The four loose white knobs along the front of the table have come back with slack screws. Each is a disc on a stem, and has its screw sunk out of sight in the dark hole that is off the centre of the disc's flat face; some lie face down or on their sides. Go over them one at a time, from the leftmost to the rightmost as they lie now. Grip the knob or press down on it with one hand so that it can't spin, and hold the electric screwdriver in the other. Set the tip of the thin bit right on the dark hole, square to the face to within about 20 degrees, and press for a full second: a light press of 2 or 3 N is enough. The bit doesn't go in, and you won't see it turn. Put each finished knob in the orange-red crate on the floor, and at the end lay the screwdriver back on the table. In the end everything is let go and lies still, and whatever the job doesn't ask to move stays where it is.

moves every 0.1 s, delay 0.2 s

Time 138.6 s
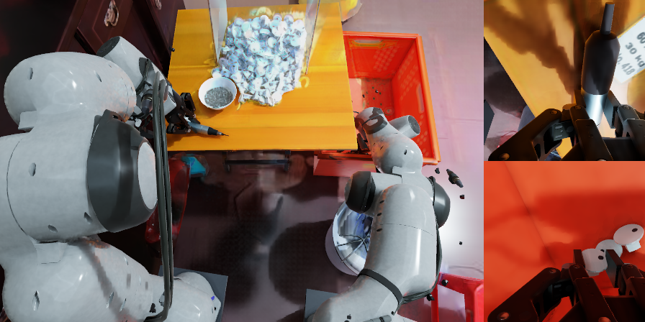C567 R586811381452587510573546449029e575677293 L449704361534594495530494595026e445570272

R501508495 L502500498
R501508495 L502500498
R501507496 L502500498
R500505498 L502500498
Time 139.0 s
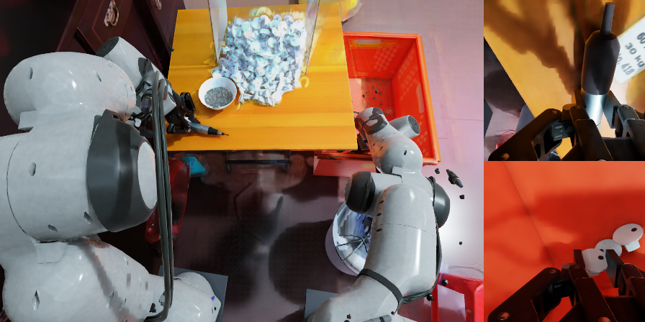C567 R586812380452587509573546449029e575678293 L449704361535594495530494595026e445570272

R500502500 L502500498
L502500498
L501500498
hold
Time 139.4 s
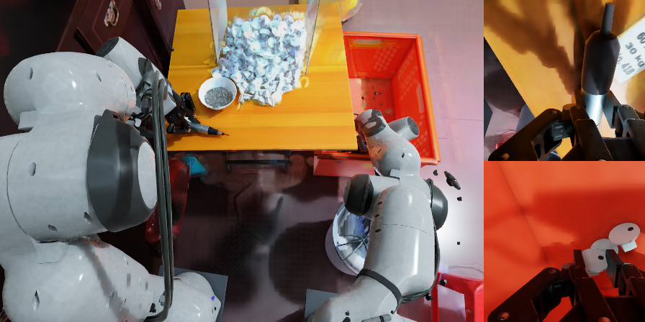C567 R586813380452587509573545449029e575680292 L450704361535594495530494595026e445570272

hold
hold
R500500499501500500516 L500500500500500500530
R500500499501500500516 L500500500500500500530
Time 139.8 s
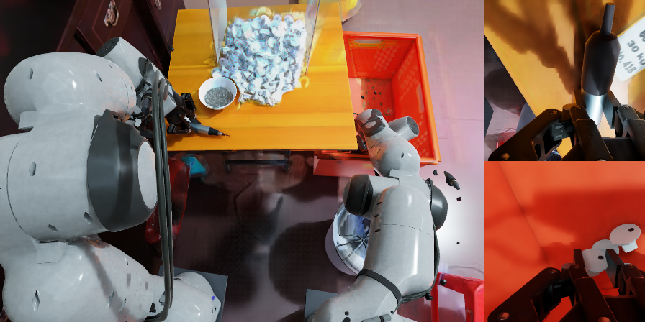C567 R586813380452587509573545449029e574680292 L450704360535593494530495595026e445571272

R500500499501500500516 L499500500500500500530
R501500498501500500509 L498498502501500500522
L498495504501500500513
R501500498 L498493504
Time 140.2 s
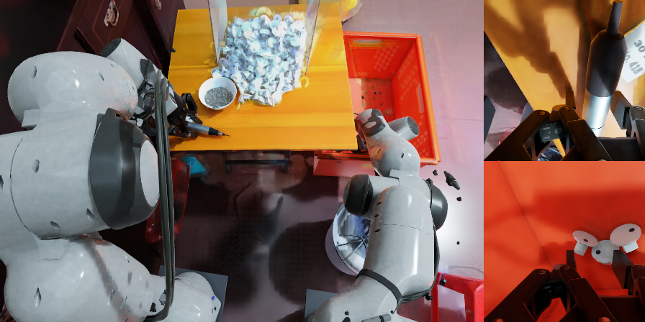C567 R586813380452587509573546449046e574680292 L450706359535593493530496595052e446571272

R501500498 L497493505
R501500498 L497493506
R501500498 L497493506
R501500498 L497493506
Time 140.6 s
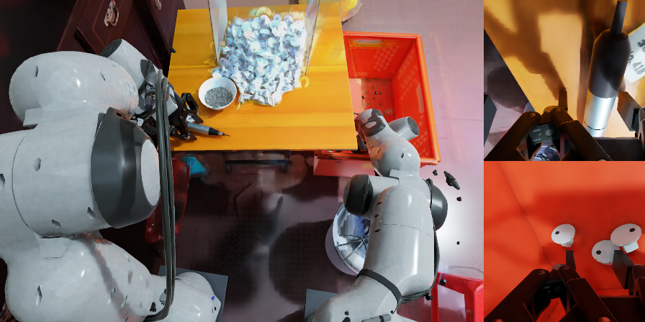C567 R586813380452587509573546449045e574680292 L451706359536593492530497595057e446571273

L497493506
L497493505
L498494504
R504497501501499499500 L498491502
